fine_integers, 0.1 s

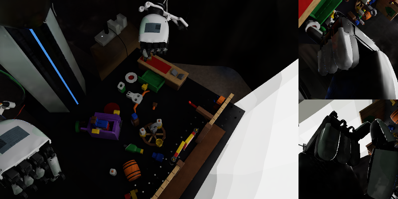R 427 -282 214, 44 30 -85, -89 -2 -46, 0, tips 39 84 66, 39 59 69, 24 75 5, 40 72 -8, 55 71 -20. L 325 197 90, -31 -14 -94, 51 -86 -4, 25, tips 18 -97 80, 18 -46 82, 14 -73 18, 31 -74 7, 48 -74 -3. Camera 628 -214 665, -28 38 -88, 80 59 0
42695,-28183,21423,-19161,17471,-1743,0,3866,8369,6569,3858,5929,6923,2409,7472,542,3991,7212,-776,5519,7050,-1957,32490,19676,8963,29342,8188,-5235,2515,1836,-9743,8013,1762,-4596,8184,1425,-7321,1776,3089,-7353,741,4776,-7364,-284

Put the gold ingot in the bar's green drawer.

42707,-28189,21449,-19155,17473,-1746,0,3883,8363,6554,3859,5920,6927,2409,7472,542,3991,7212,-776,5518,7050,-1959,32381,19984,8841,29385,8190,-5299,3112,1838,-9722,8008,1762,-4616,8177,1422,-7321,1770,3088,-7353,739,4775,-7364,-285
